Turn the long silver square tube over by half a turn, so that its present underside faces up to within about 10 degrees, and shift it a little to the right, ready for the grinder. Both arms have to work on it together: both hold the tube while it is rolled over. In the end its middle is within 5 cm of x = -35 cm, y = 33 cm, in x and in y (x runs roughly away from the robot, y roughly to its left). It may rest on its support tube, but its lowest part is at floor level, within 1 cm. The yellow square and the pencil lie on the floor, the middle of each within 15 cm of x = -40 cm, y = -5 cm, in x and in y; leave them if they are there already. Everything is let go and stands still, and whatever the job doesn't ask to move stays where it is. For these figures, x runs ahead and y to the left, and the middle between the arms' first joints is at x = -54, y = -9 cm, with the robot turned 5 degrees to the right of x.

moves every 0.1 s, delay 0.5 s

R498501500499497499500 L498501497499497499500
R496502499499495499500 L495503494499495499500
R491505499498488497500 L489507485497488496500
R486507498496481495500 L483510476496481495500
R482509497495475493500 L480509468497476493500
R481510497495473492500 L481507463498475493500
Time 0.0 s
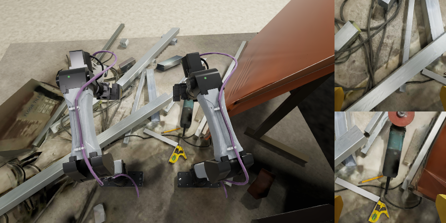C558 R525648362502589546600498500093 L436646364500588548600501499093

R482511496495472491500 L481507461498474492500
R482512496496472491500 L482509462497474491500
R482513496496472491500 L484511463497475490500
R481513496497472490500 L486512464497476489500
R481511498498472490500 L488512464499476488500
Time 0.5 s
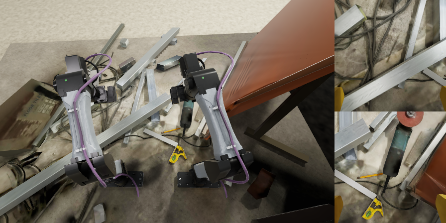C558 R521650362499590543598492519093 L429651358495590544598495520093

R481511499499472491500 L490511465500477488500
R482510500500472491500 L492511466501478487500
R481511501501472491500 L493511467502478487500
R480511501502472491500 L493511468503478487500
R480511501503472491500 L494512469504479487500
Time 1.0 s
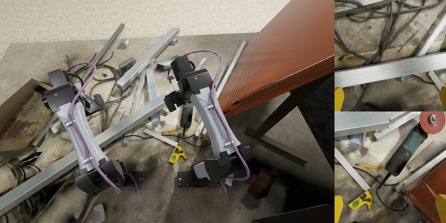C558 R515653360496592539587484547093 L420655346489592539586490550093

R480511502504473491500 L494511471506479488500
R480510502505473491500 L494511472507480488500
R481509503507473491500 L494511473508481489500
R482508503508473491500 L494511475509482490500
R483507504510474492500 L493511477510483490500
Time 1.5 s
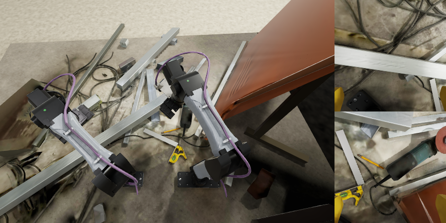C558 R508657358493593536564476573093 L411660333487593535562481576093

R483505504511474492500 L492511478511483491500
R483503503513474493500 L489511479512483492500
R483501503514474494500 L487513481512483493500
R483500503515474496495 L484514482513483494500
R482500504516474496500 L481513482514483496500
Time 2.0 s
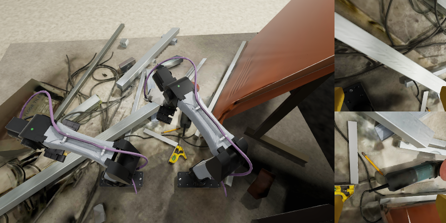C558 R501664357490593535533470589093 L403666319486593535529470591093

R481501505516474497500 L479513481515482497495
R479502505517474498500 L478513481515482498495
R479502506518474500500 L478514482516482500500
R477502506518474501500 L477514482516481501500
R475502507519474503500 L476515482517480501500
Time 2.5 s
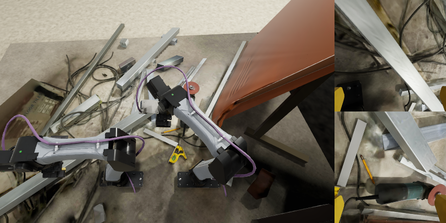C558 R494670356486591539500461592090 L398672306483590539497460591093

R472502507520474505500 L475514482518479502500
R471506506521475507500 L474517483519479504500
R469507507522475510500 L474518484520480506500
R471508511523481512495 L475523490522484510495
R472508514523485515495 L475526496524487513495
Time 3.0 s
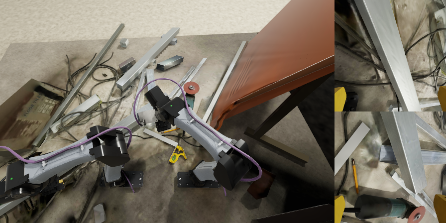C558 R488678356476586546469449580089 L389680294473585546469447579089

R474505517524490517500 L478529506525493517494
R474501519524493518500 L478528512525496520500
R474497521524495518500 L477522515523498521495
R474496522522496518500 L476516515521498521500
R478491518517497514500 L478503509515499518500
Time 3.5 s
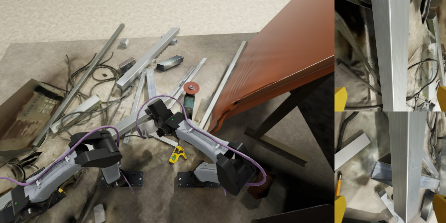C558 R483690356463578550454438563086 L383690286459575552453434559086

R479488517517497514495 L480498510513500517500
R479486517517497514495 L481496511512501515500
R482492513514497512500 L487498513512501512500
R484493511513497511500 L491497511511501509500
R484487512513498511500 L493493508508501508500
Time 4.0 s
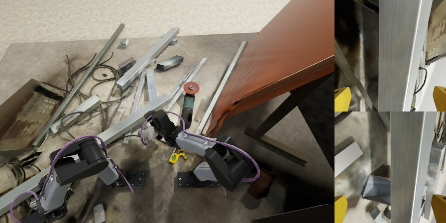C558 R479702359451563560459423548084 L378706290446554564460416537079

R485486511512498510500 L494492507507502506500
R486487509511498509500 L497493508507503505500
R487488508510498509500 L499495508507503503500
R488490507509498508500 L501495508507502502500
R489491507509498507500 L502495508506502502500
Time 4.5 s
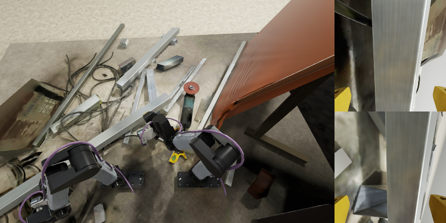C558 R475705363446552566465415539080 L373709292439542567469410529079

R491489505508498506500 L503495508506503502500
R492488503507498506500 L503494508506503502500
R494488502506498505500 L502495507505503501500
R494489501504498504500 L502497505504502501500
R495492500503498503500 L502499503
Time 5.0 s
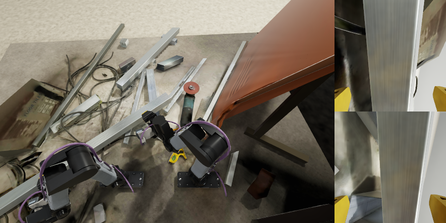C558 R473706366443545569470411533080 L371709291437540567472408528079

R495493500503498503500
R495493500503498503500
R497495500502499502500
R498498499
hold
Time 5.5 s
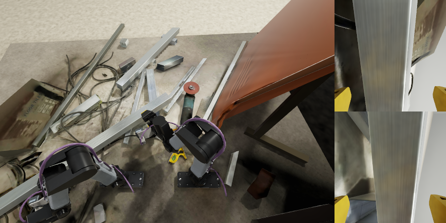C558 R472705367441540570473409530080 L372707293438535570475406525079

hold
hold
hold
R496504505500499499505 L497503503
R492506511500499499505 L494505506499498499500
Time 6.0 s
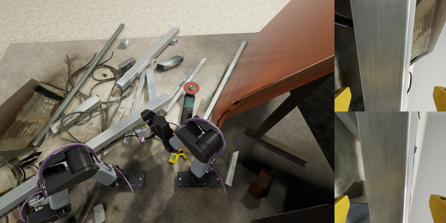C558 R470703367439537571475407527080 L372707294438534571475406524079

R487508517500498500500 L490508509
R482501524502498501500 L486509509498496500500
R480494526504498503500 L482510507497496500500
R482494525503499503500 L480510506497495500500
R488495521502500502495 L482509504497495499500
R491495518502501502495 L485509502496494499500
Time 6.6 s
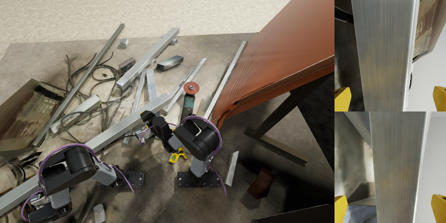C558 R470707367439540569472408529084 L372708296439534572475406523079

R496495514502501501460 L488507498496494499460
R498495511501501501460 L491507495495494499460
R501502508499502499460 L491501494496496500460
R502507506497502497460 L492503493497495498460
R502507506497502497460 L492503493496495498460
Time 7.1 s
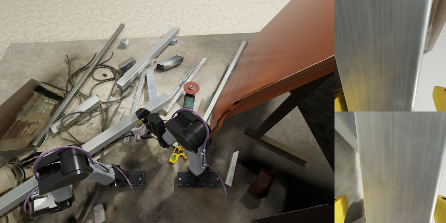C558 R463709372437539567472408527081 L368710301440531573476405521078

R503507506497502497460 L492503494496495498460
R502506506496502497490 L492503494496495498490
R502506506496502496490 L493502494495496497490
R502506506493502494490 L493502494492496495490
R503506505490502492490 L494502494490496493490
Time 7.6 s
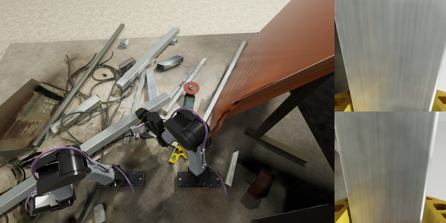C558 R461706374436534568475406524055 L368711302439532573477405522054

R504505503487502490490 L495502494487496492490
R505505501485502488490 L496502494485497490490
R506505500484502487490 L496502494483498489490
R506505500484502487490 L496502494483498489490
R507505499484502487490 L497502493482498489490
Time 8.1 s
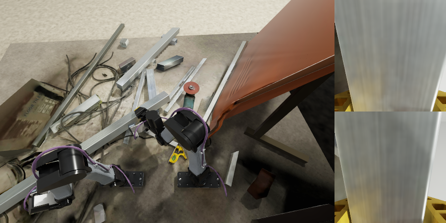C558 R460706376436536568474407525053 L367711303440534572475406523052

R507505499484502487490 L497502493482498489490
R508505498484502487490 L498502493482498489490
R508505498484503486490 L498502492482498489490
R509505498484503486490 L498502492481498490490
R509505498484502486490 L498503492481499490490
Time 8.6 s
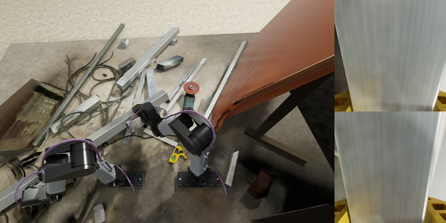C558 R458706377442554561463416539052 L365710305445551566464414537051

R508505498484502487490 L499503492481499490490
R508505498485502487490 L499503492481499490490
R508505498485502487490 L499503492482499490490
R509505498485502487490 L499503492482500489490
R509506498485502487490 L499504492483500489490
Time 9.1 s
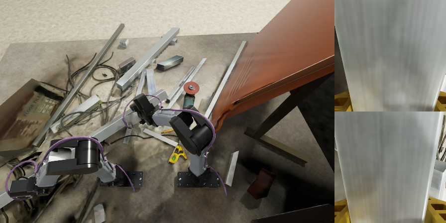C558 R457706379452573549452432555052 L364710306456571555452430553051

R509506499485502487490 L499504492483500489490
R509506498485502486490 L499504492483500489490
R509506498485502486490 L499504492483500489490
R509506498485502487490 L499505492483501489490
R509506498485502487490 L500505491483501489490
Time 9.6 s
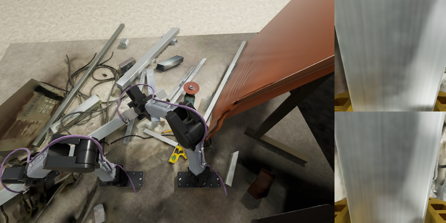C558 R456706380463585537444448565052 L363711307465584541445446564051

R509507498485502487490 L500505491484501489490
R509507498485502487490 L500505491483501489490
R509507497485502487490 L500505490483501488490
R510507497486502488490 L501506490483501488490
R510507496488502489490 L502505489484500489490
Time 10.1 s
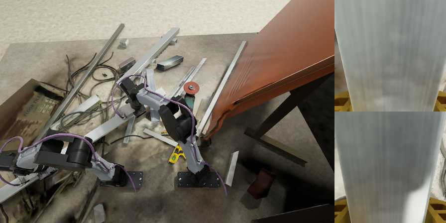C558 R456707381477595521439469573051 L362711309478594525440467573050

R510506496490502491490 L502505489485500490490
R510506497492502493490 L502505488487501492490
R509505497494501495490 L501504488489501493490
R509501497495500496490 L501501489492501495490
R509498498496500496490 L500497489493501496490
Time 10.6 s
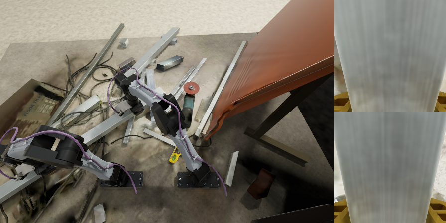C558 R455708382490599505437490577050 L361713310491599508438488578049

R510490497497500497490 L501490489494501497490
R510483496498500498490 L501482488495501498490
R514481491 L503480486497501499490
R516478488498501498490 L504477485498502501490
R518479486500501500490 L505477483501502503490
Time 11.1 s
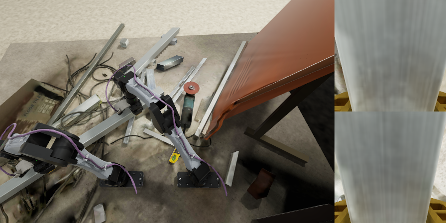C558 R454709382495600500438497578050 L361713310497600501438498578049

R521480482501501500490 L507478481502502504490
R520480484 L506478482503502504490
R514484491503500501490 L503482486503501505490
R510487497503499501490 L500486490503500505490
R510490498503499501490 L499489491502500505490
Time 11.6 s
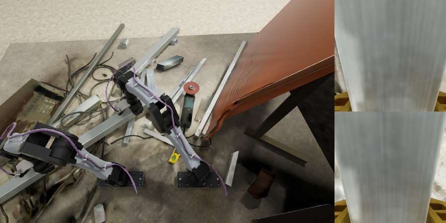C558 R456709381497600497439501579050 L361713309500600498439502579049

R509493498 L499492491502500505490
R509495498 L499493491501500504490
R509498498 L499496491501500504490
R509501498 L500499491501500503490
R509501498 L500499491
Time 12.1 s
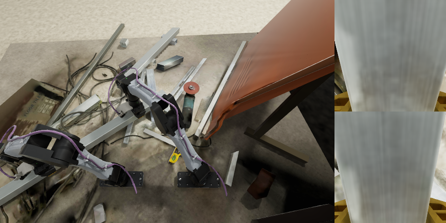C558 R459709377496600497440500580050 L363713307500600500440500580049

R509501498 L500499491
R509501498 L500499491
R509501498 L500499491
R509501498 L500499491
R509501498 L500500491
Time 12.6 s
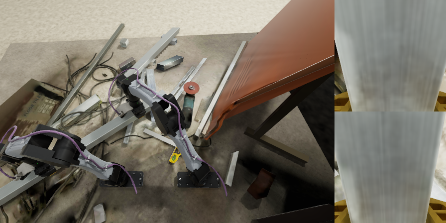C558 R459709377495600498440498580050 L363713307498600501440498580049

R509501498 L500500492
R508501498499499497490 L500500492
R508501497498499497490 L500500492
R508501498498499497490 L500500492
R507501497498499497490 L500500492
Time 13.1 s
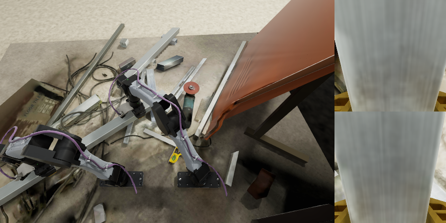C558 R459709377494600499440497580050 L363713307497600502440496580049

R507501497498499497490 L500500492
R507501497498499497490 L500500492
R507501497498499497490 L500500492
R507501497498499497490 L500500492
R507501497499499497490 L500500492
R507501497499499497490 L500500492
R507501498499499497490 L500500492
R507501497498499497540 L500500492498500500540
R507501497498499497540 L500500492498500500540
R505501498499500498537 L501499493498500500536
R490499497501501502507 L503498505501503499506
R482498496502501504500 L504498512503504499500
R481497497502501504500 L504498512503503499500
